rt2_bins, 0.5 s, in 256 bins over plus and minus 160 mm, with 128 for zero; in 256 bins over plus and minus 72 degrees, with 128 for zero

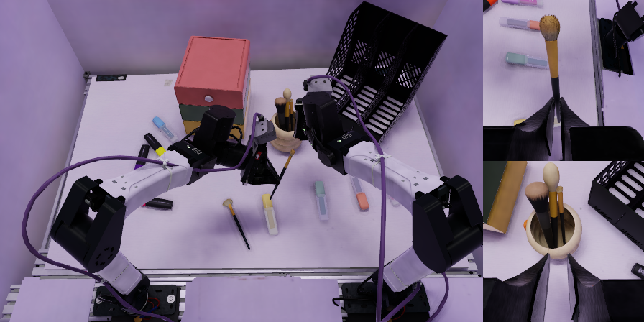R 416 -121 173, 88 13 -45, 10 -99 -8, 19. L 239 -45 183, -8 -94 -32, -95 -2 32, 6. Camera -184 20 942, 53 2 -85, -1 -100 -3

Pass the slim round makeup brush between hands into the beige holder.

0 19 134 142 156 113 182 136 129 128 128 128 127 128 255
